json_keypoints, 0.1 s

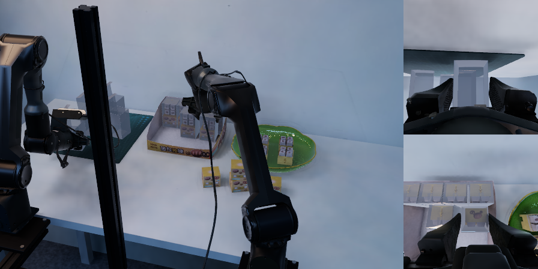R 525 -36 81, 52 2 -85, 0 -100 -2, 51. L 357 338 40, 86 10 -49, -12 99 0, 47. Camera -732 -358 803, 82 23 -52, 26 -96 0
{"right": {"points": [462.8, -38.2, 183.4, 525.3, -0.9, 81.6, 525.1, -71.6, 80.1]}, "left": {"points": [253.7, 326.1, 99.5, 353.5, 371.5, 40.3, 361.3, 305.1, 40.4]}}

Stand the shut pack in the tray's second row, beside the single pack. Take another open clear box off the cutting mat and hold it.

{"right": {"points": [461.8, -38.8, 181.3, 524.3, 5.1, 79.6, 524.1, -78.8, 77.9]}, "left": {"points": [252.7, 325.8, 97.6, 351.6, 365.7, 35.8, 358.2, 309.5, 36.0]}}
